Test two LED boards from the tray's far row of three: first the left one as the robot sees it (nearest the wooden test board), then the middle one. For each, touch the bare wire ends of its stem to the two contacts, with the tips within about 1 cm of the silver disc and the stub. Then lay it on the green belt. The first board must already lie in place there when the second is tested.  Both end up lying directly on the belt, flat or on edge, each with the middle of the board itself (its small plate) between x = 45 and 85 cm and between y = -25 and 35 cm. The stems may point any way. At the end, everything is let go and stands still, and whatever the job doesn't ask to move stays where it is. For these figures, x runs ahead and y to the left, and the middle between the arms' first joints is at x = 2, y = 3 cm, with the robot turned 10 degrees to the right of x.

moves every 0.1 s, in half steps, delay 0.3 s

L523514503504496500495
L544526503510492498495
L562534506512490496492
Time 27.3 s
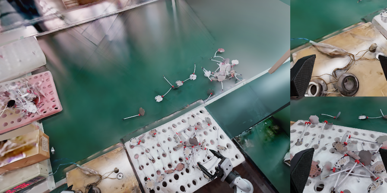C558 R563697294436526572575500566083e574702225 L429699264508556582600494495082e445699203

L562530506511488500494
L563528511509488499492
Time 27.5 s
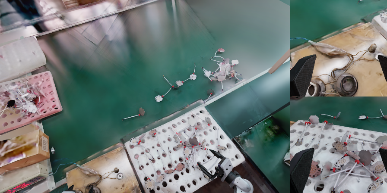C558 R563697294436526572575500566083e574702225 L431701264508555583600492496079e448701203

L564528513508488497494
L573522522508488492492e517456405
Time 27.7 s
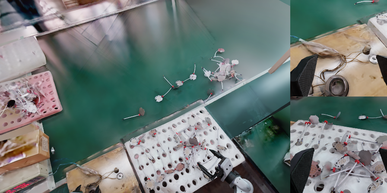C558 R563697294436526572575500566083e574702225 L437704265506551586600490499075e453706203

L587508531512488488494
L590502544514486478491
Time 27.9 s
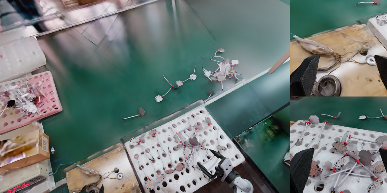C558 R563697294436526572575500566083e574702225 L440708265501551586599490505070e459708200

L580502546508484475494
L576506547501482472492
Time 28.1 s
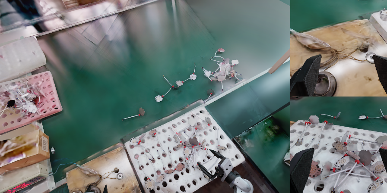C558 R563697294436526572575500566083e574702225 L445712266497552586599492509065e460704192

L572508545493482469494
L569508548490480468491
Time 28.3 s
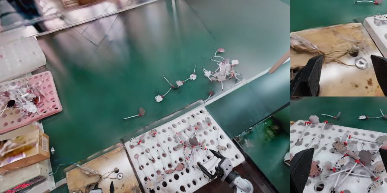C558 R563697294436526572575500566083e574702225 L451712269495549587598487513060e458700188

L564514544482482471494e506558611
L562518543477482471492
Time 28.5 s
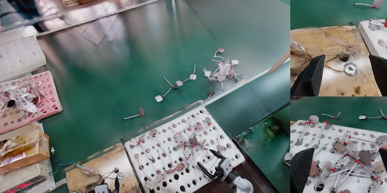C558 R563697294436526572575500566083e574702225 L457712274493549587596481519055e453699192

L560518542475484472494
L558518543473484471491
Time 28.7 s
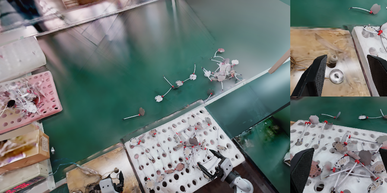C558 R563697294436526572575500566083e574702225 L462711279491550586593473526050e452704201

L556516547475484472494
L556516549476484475492
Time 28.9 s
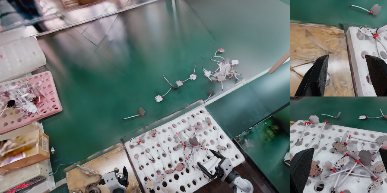C558 R563697294436526572575500566083e574702225 L467712284490555583589467533046e454708212

L556514549477484477494e473458591
L554518546479484478491
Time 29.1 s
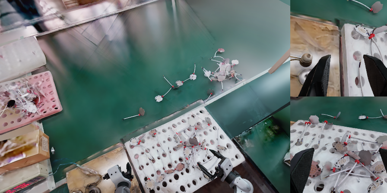C558 R563697294436526572575500566083e574702225 L471712288491562578584462540040e457710221

L558526543478482476494
L563528537482486475492
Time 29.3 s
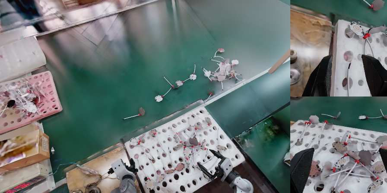C558 R563697294436526572575500566083e574702225 L476713293492567574579459546036e458709230

L549522533485488483494
L539516527490492487500
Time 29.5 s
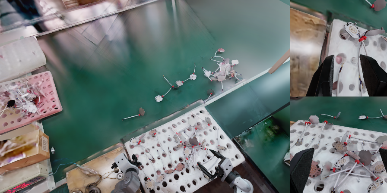C558 R563697294436526572575500566083e574702225 L480714298492572569574458552030e454704238

L522502520497494492500
L519500517500496494494
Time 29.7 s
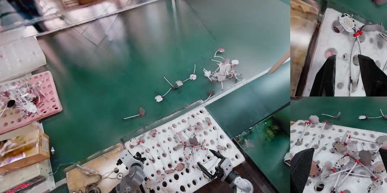C558 R563697294436526572575500566083e574702225 L485717301494576564569457558026e456702243

L523496518502498494494
L524494521
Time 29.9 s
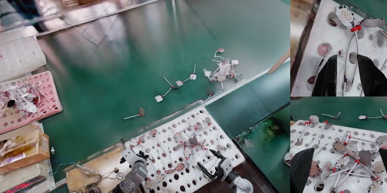C558 R563697294436526572575500566083e574702225 L488719303495579561566457562024e459703245

L519492521503498497500e528506510
L517490518e527508507
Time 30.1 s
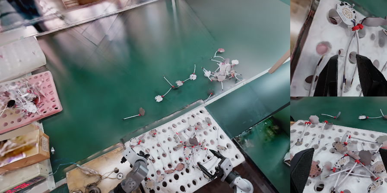C558 R563697294436526572575500566083e574702224 L489720303495580559564457564020e460703246

L515488517504498495500
L507492516
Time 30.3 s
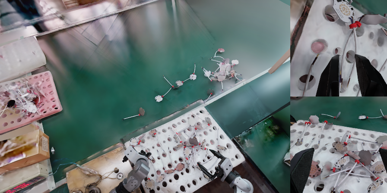C558 R563697294436526572575500566083e574702224 L490721304496581559563457565019e462703247

L514494514
L512490514505500498500
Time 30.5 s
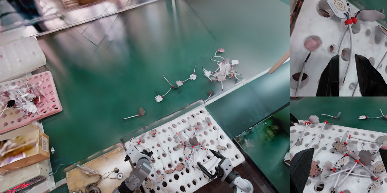C558 R563697294436526572575500566083e574702224 L492721305497581558562456565018e465704247

L511486511
L509484510505500498500
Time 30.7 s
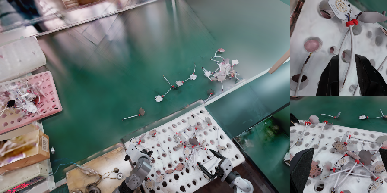C558 R563697294436526572575500566083e574702224 L492722306496582558561456566018e466704247

L510482508507502499500
L507482509507502499500
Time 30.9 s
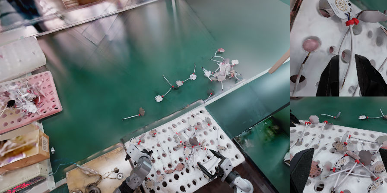C558 R563697294436526572575500566083e574702224 L493722306496582557561457566018e466704247

L507482509506502500500
L506486507
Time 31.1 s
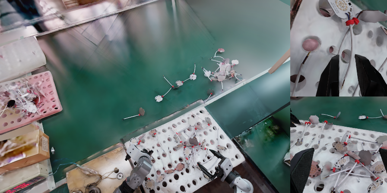C558 R563697294436526572575500566083e574702224 L493723306496582557560457567018e466704248

L503492503
hold
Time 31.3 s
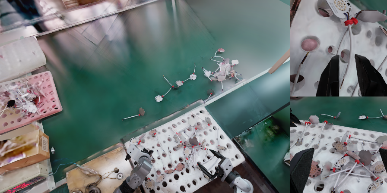C558 R563697294436526572575500566083e574702224 L493722307497582558561456566018e466704248

hold
hold
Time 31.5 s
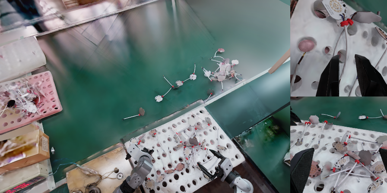C558 R563697294436526572575500566083e574702224 L494721307497581559561455565018e467704248

hold
L505514509501502498500
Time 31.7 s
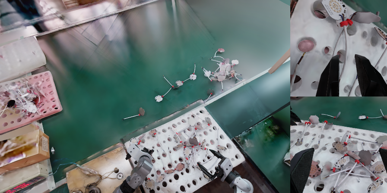C558 R563697294436526572575500566083e574702224 L494721307497581559561455565018e467704248

L510530517
L510542524501502498500
L509548521
L504544517e518512492
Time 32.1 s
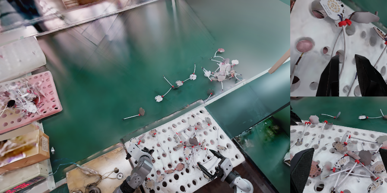C558 R563697294436526572575500566083e574702224 L494721308498580560561454564018e467704248

L502538516e520510493
L497526512
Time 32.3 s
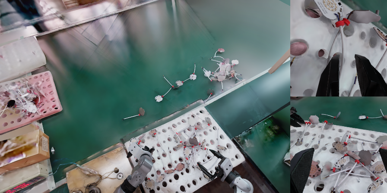C558 R563697294436526572575500566083e574702224 L495724311499579561561453564018e468704248

L494518508
L499510502500502500482
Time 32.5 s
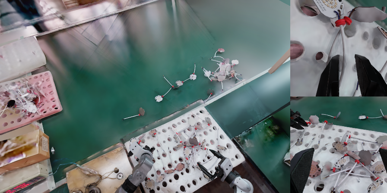C558 R563697294436526572575500566083e574702225 L496727312499580560561453563018e469704248

L500508500500502500482
L501506498500500500493
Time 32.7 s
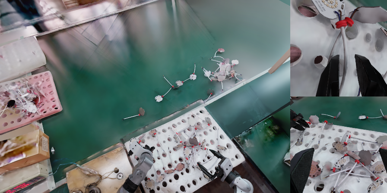C558 R563697294436526572575500566083e574702225 L495729313499580560561453564018e471705248

L499506497
L499506497
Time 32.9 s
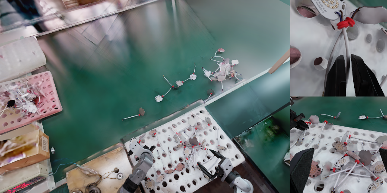C558 R563697294436526572575500566083e574702225 L495730314499580561561453563005e471705248

L502506496
L501492498
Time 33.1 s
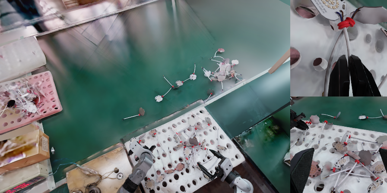C558 R563697294436526572575500566083e574702225 L495730314499579561561452563003e471705248

L501480498
L501460498
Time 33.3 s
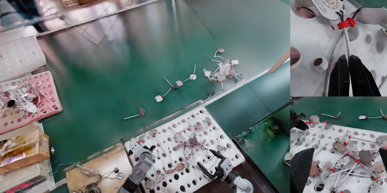C558 R563697294436526572575500566083e574702225 L495730314499579561561453563003e471705248

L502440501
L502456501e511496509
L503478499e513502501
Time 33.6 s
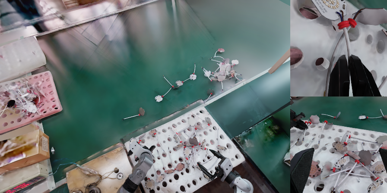C558 R563697294436526572575500566083e574702225 L495728313498580560561454564002e471705248

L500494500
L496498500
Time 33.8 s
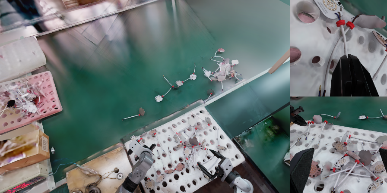C558 R563697294436526572575500566083e574702225 L495724314498580560561453564000e471704250

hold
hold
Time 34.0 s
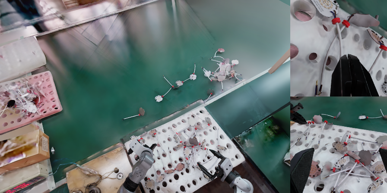C558 R563697294436526572575500566083e574702225 L496722314499580560561453563000e472704250

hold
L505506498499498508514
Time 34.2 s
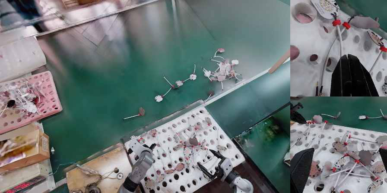C558 R563697294436526572575500566083e574702225 L495722314499580561561453563000e472704250

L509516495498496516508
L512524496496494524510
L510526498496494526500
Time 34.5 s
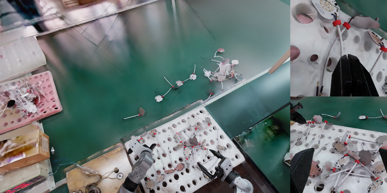C558 R563697294436526572575500566083e574702225 L495722314498580561561453564001e472704250

L505524504497496518500
L501522509500498511500
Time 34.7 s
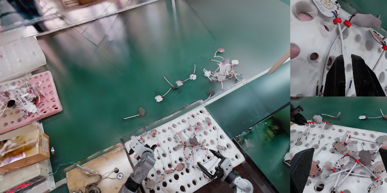C558 R563697294436526572575500566083e574702225 L497723313494580560563456565009e474704250

L498516510
L502510512
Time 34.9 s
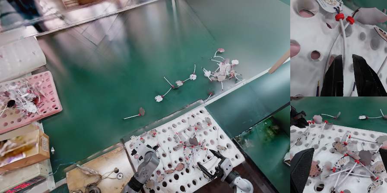C558 R563697294436526572575500566083e574702225 L497726313487580558564462567012e476704250

L500508511
L500508511
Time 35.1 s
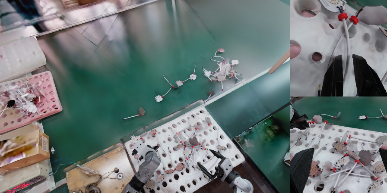C558 R563697294436526572575500566083e574702225 L497728313485580558564464567012e477704251

L502508512
L500506511
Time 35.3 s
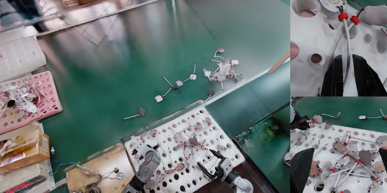C558 R563697294436526572575500566083e574702225 L497729314484580558564464567012e477704251

L502506512
L501502507
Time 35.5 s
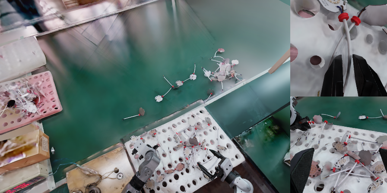C558 R563697294436526572575500566083e574702225 L497730314484580558565464567012e477703251

L502500505
L502496505
